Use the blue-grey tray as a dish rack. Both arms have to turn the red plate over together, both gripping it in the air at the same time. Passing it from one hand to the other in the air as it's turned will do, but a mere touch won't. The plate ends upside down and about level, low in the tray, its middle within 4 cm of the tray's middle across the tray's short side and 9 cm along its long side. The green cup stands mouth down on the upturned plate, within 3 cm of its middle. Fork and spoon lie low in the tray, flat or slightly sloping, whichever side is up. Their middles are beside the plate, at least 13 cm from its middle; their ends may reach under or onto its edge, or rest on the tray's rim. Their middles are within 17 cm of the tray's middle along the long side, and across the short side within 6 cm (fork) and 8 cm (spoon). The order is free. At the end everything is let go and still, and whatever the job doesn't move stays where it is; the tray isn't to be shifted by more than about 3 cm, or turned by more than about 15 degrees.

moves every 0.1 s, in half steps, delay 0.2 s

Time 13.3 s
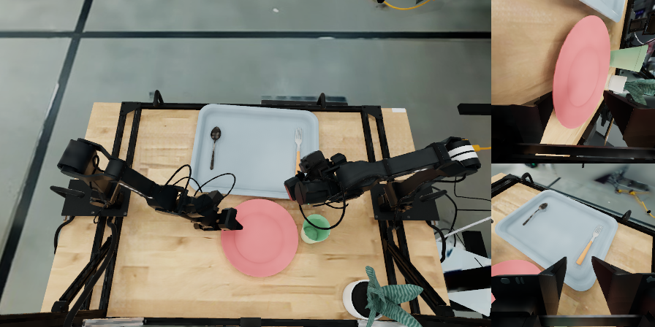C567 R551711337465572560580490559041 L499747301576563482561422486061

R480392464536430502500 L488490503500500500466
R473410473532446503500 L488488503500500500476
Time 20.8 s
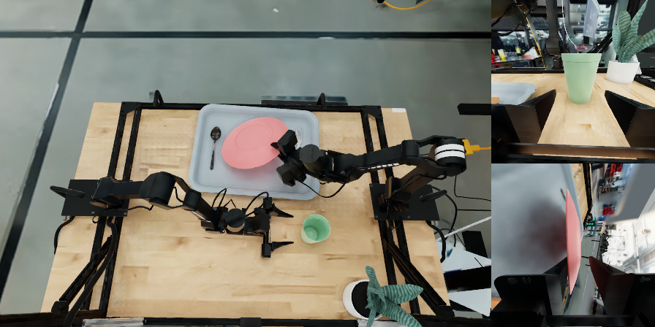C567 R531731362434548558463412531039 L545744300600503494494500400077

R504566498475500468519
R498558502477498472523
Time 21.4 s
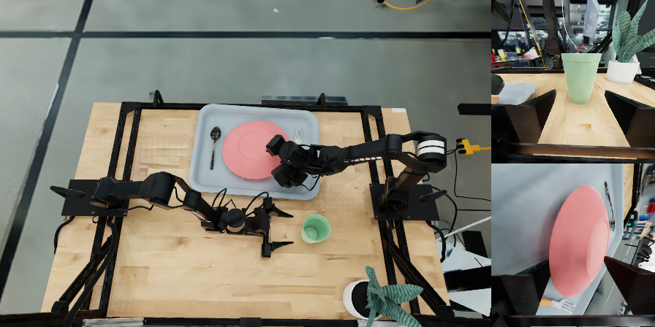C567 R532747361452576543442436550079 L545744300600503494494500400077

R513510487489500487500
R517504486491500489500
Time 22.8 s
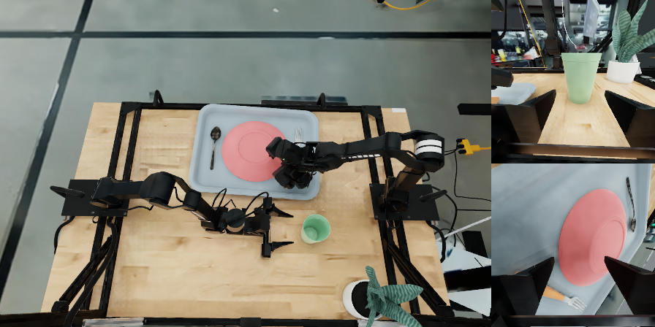C567 R536748358460585535436447555079 L547744299600503494494500400077

R535408470500496500500 L570512497
R541396466500494500500 L558506498
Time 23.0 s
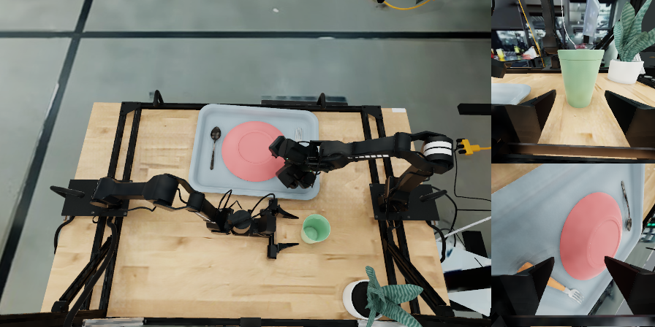C567 R539741355460585535435447555079 L553746299600504494494500400077

R541392466500494500500 L542506498
R535410470 L520506498500500500477
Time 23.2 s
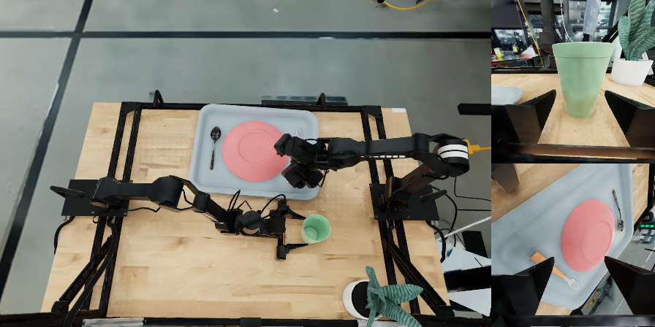C567 R543730352459585534434447553079 L559747299600504494494500400077

R528428475500496500500 L508502501500500500477
R515462486 L502500500500500500469
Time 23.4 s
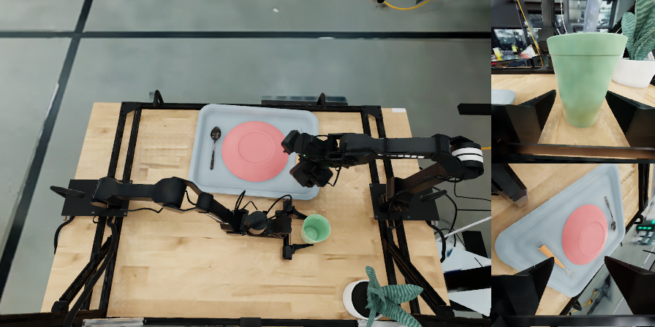C567 R546720349459585533433447552079 L562747298600504494494500400071

R506486497 L502500500500500500474
L500488498500500500474
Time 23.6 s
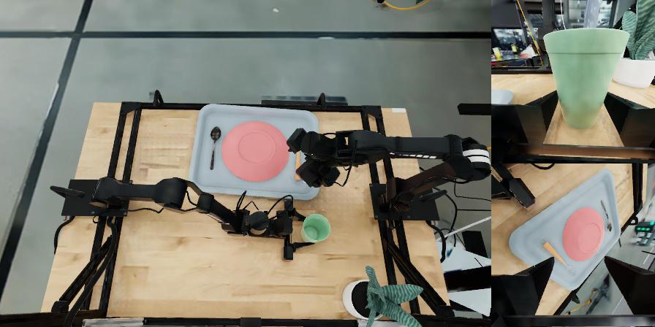C567 R548715347458585533433447552079 L562748298600504494494500400066

L500478500500500500474
L498452502
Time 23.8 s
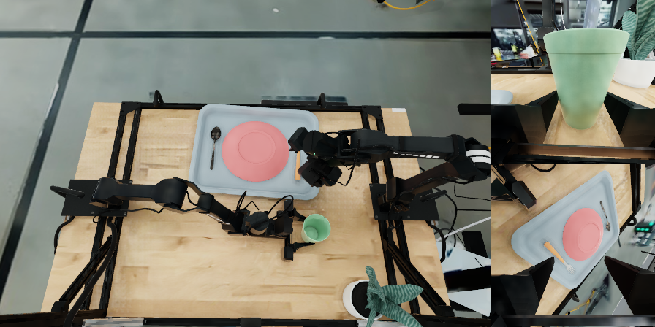C567 R548715347458585533433447552079 L562747298600505494494500400066

L494432505
L491430509
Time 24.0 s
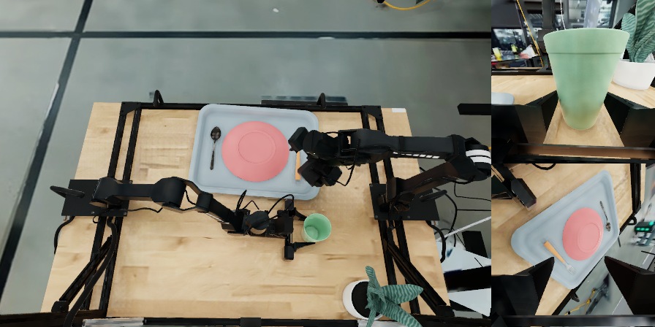C567 R548715347458585533433447552079 L562744298600505494494500400066

L490436517
L493468511
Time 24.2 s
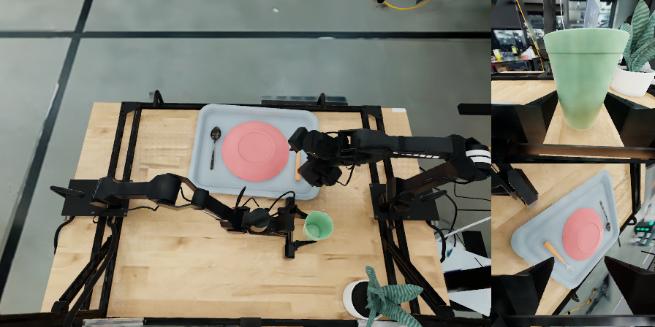C567 R548715347458585533433447552079 L562735299600504494494500400066

L498490504
hold
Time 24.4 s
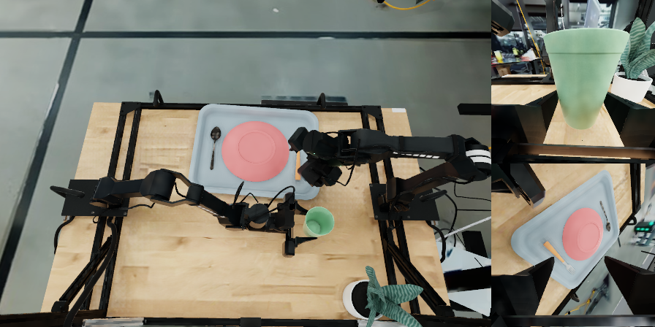C567 R548715347458585533433447552079 L561731301600504494494500400066

hold
hold
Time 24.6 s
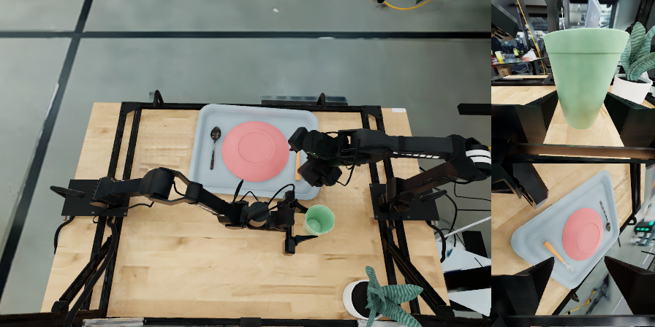C567 R548715347458585533433447552079 L561731301600504494494500400066

hold
R519470494 L488494521474496503490
R537438488 L477486547450492503490
R551424485 L463480572424488504490
R558430482 L455478587412486501490
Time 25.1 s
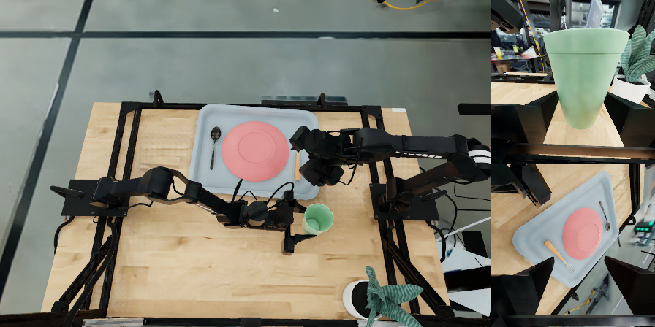C567 R552710346459585533432447552079 L559730304600505496497483402066

R537460488 L450478596405484500490
R514486497 L448478600405484498490
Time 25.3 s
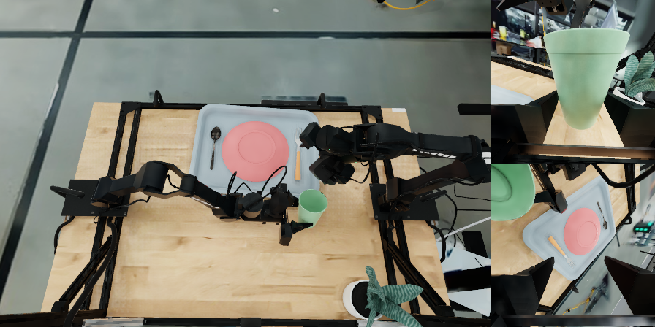C567 R557703344458585533433447551079 L554728313600505501503454411066

L446480598405484496490
L446480600405484494490
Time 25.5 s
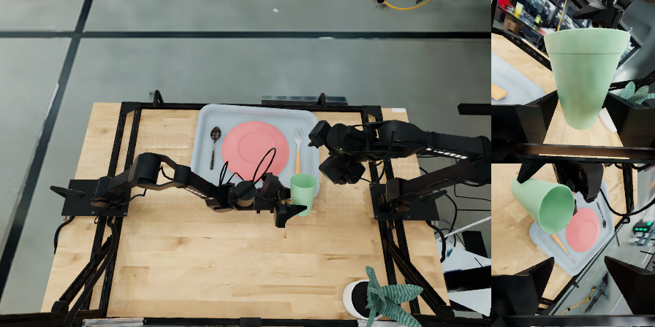C567 R559701344458585533433447552079 L549725323600505506508428431066

L448482598405484492490
L448484598406484490490
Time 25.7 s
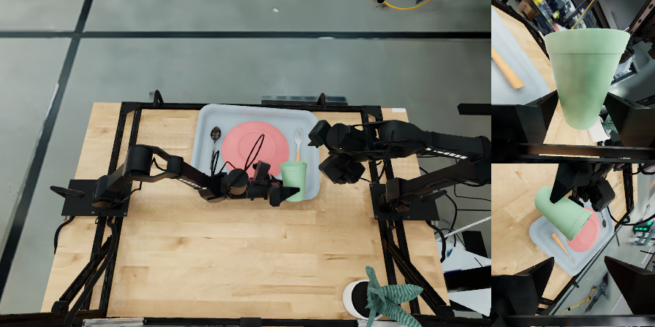C567 R559701344458585533433447552079 L544723333599506511510409460066

L448490596406484486490
L449492592406484484490
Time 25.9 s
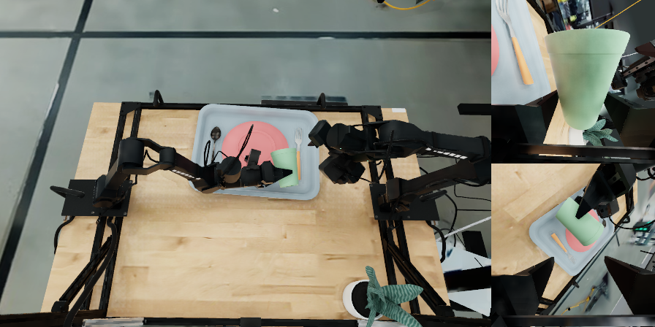C567 R559701344458585533433447552079 L539721343598507516508401492066

L455496585406484482490
L456500581407484480490
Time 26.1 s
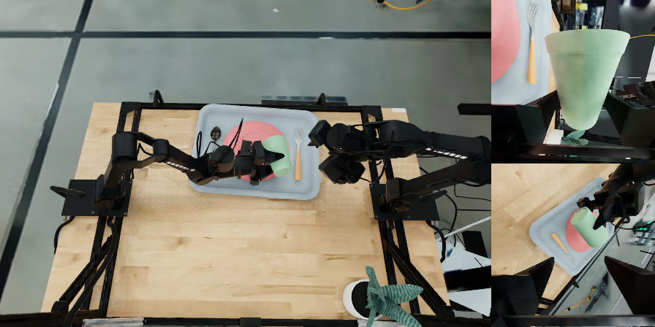C567 R559701344458585533433447552079 L534720353598507521501403525066

L460506575409482477490
L463510570407482476490
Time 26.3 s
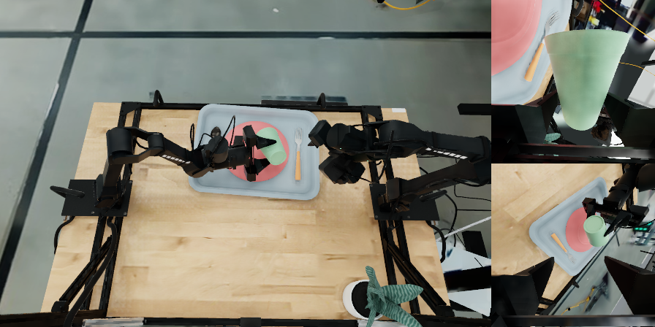C567 R559701344458585533433447552079 L529720361596507525492417555066

L470516557408482471490
L473524549408482471490
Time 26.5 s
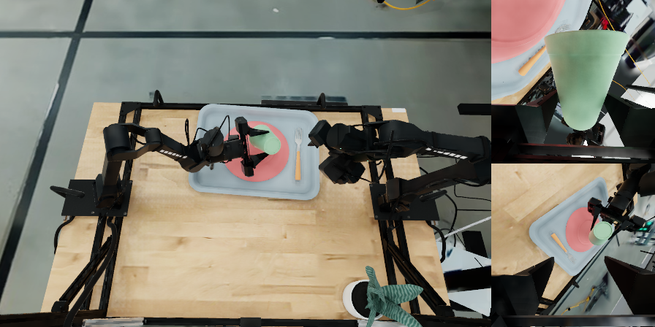C567 R559701344458585533433447552079 L525721368595508530481439577066

L481526534423484474490
L488526523437488476490
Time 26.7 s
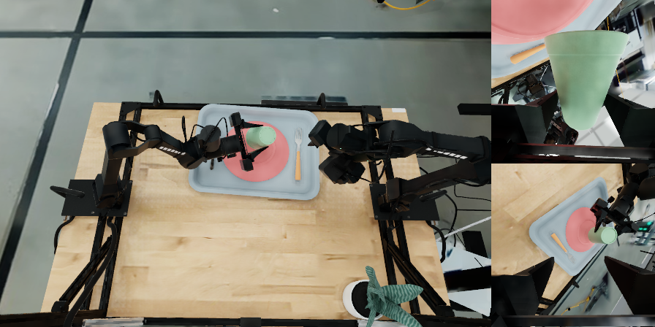C567 R559701344458585533433447552079 L523722373594508534470468590066

L493516513466492487490
L498504502490498497490
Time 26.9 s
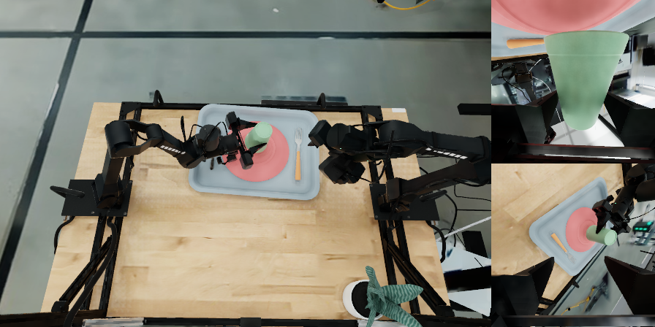C567 R559701344458585533433447552079 L521725376592508538463492593066

hold
hold
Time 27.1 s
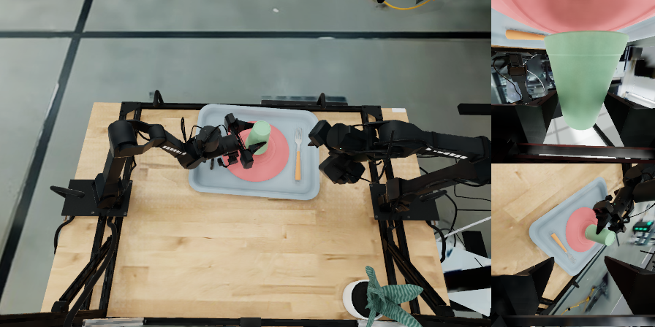C567 R559701344458585533433447552079 L521726376592509538462498593066

hold
hold
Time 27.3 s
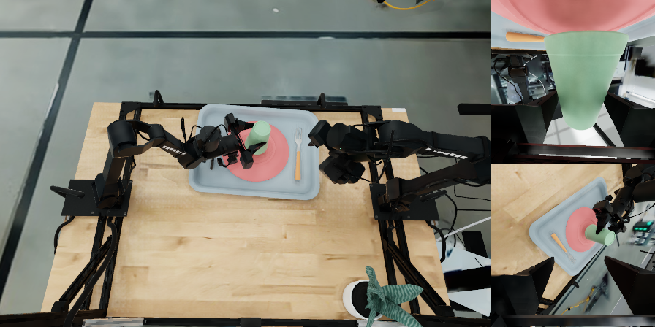C567 R559701344458585533433447552079 L521726376592509538462497593066

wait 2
L498512502
L496524502
L498524502
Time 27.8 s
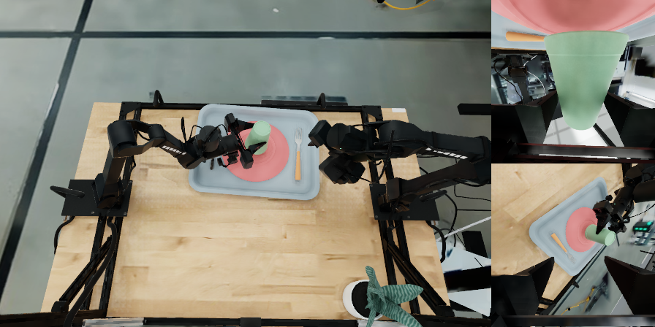C567 R559701344458585533433447552079 L521726376592509538462497593066

L500516500
L500508500500500498514
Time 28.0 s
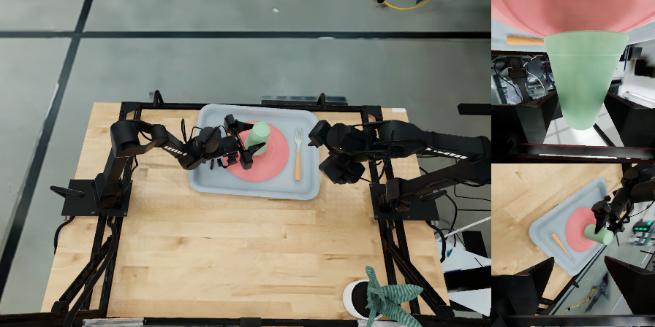C567 R559701344458585533433447552079 L521729376592509538462497592066

L500504500500500498514
L498500500500500498513
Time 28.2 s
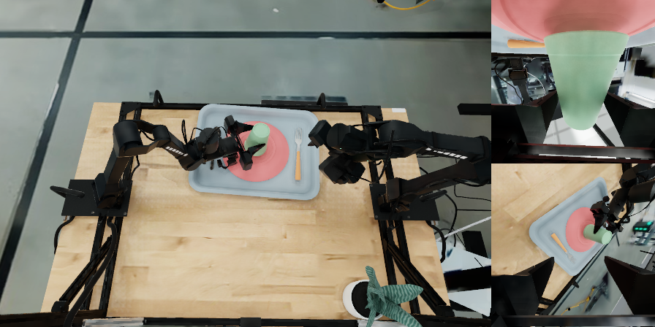C567 R559701344458585533433447552079 L521730376592509538462497592066

L494502499
L479492492
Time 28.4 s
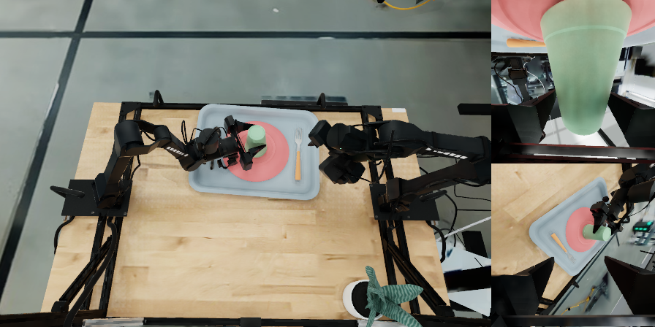C567 R559701344458585533433447552079 L521729376592508538462497592077

L466484485
L450466479
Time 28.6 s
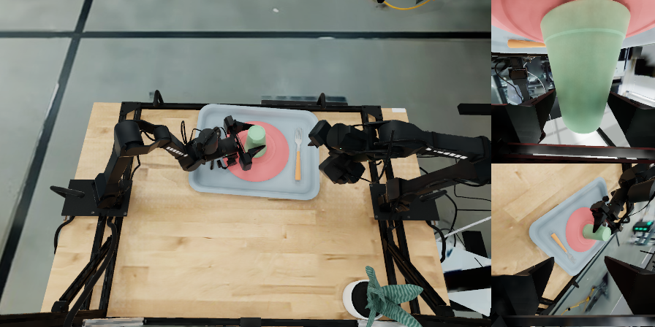C567 R559701344458585533433447552079 L519729376592508538462497592077

L439458476
L443446478
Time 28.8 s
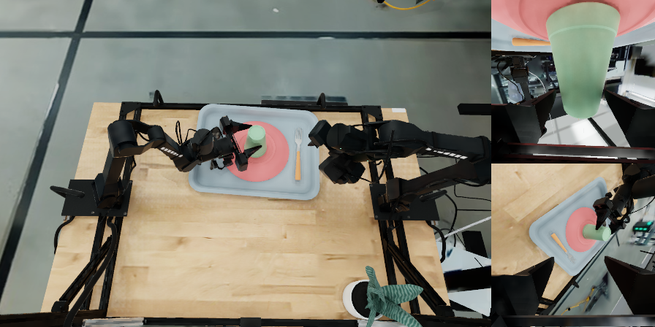C567 R559701344458585533433447552079 L514726374592508538462497592077

L454442481
L475462489
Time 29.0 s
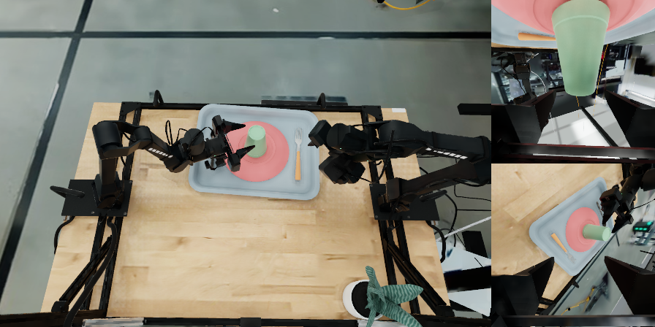C567 R559701344458585533433447552079 L508720372592507538462497592077

L492490497
hold
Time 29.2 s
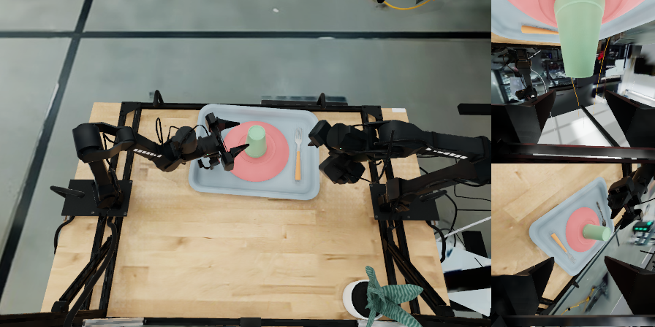C567 R559701344458585533433447552079 L505715370592507538462497592077

hold
hold
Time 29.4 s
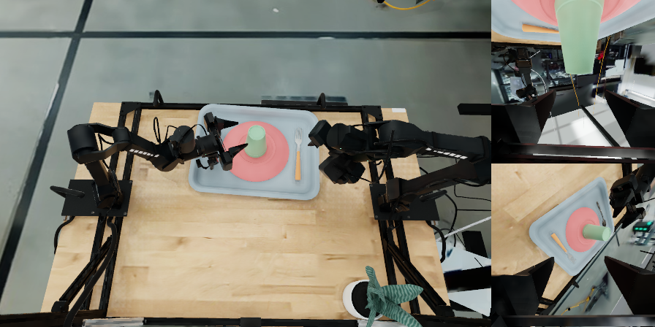C567 R559701344458585533433447552079 L505715370592507538462497592077

hold
hold
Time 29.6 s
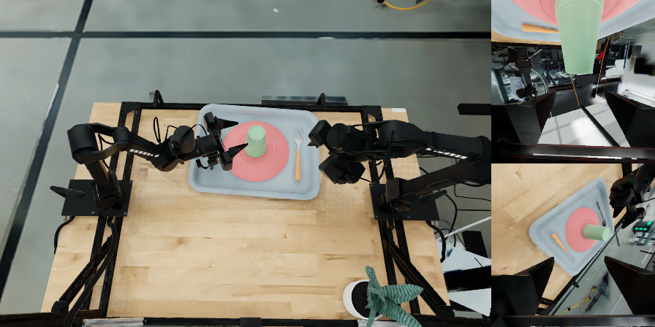C567 R559701344458585533433447552079 L505715370592507538462497592077

hold
hold
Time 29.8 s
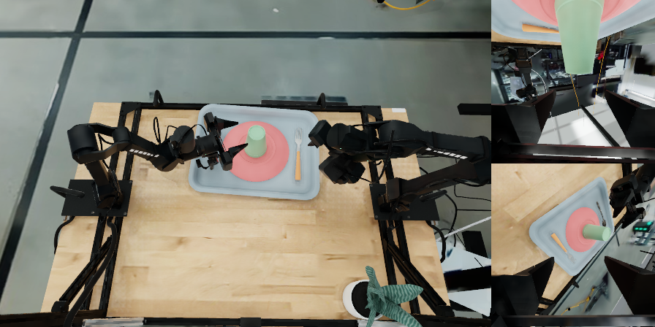C567 R559701344458585533433447552079 L505715370592507538462497592077

hold
hold
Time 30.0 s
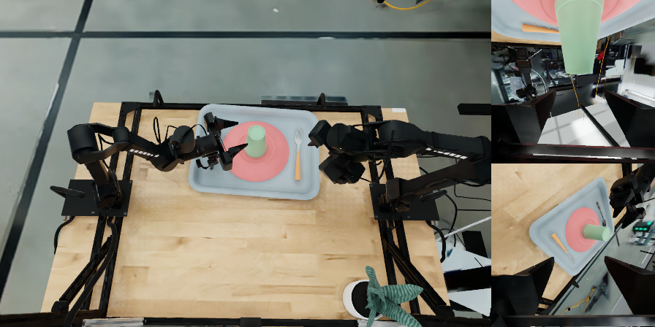C567 R559701344458585533433447552079 L505715370592507538462497592077

hold
hold
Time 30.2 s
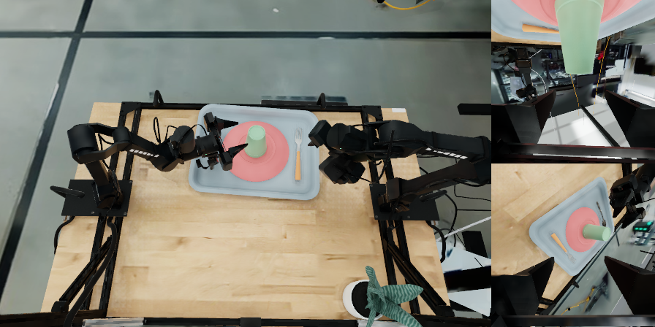C567 R559701344458585533433447552079 L505715370592507538462497592077

hold
hold
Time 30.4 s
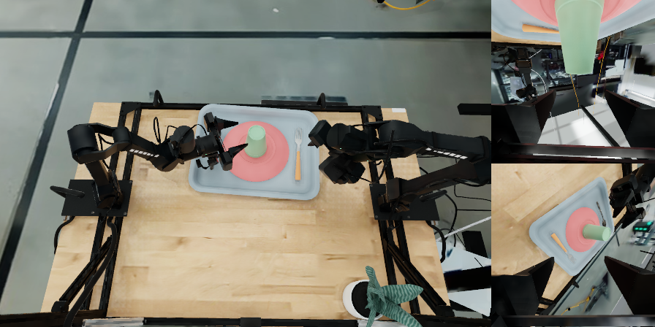C567 R559701344458585533433447552079 L505715370592507538462497592077

done
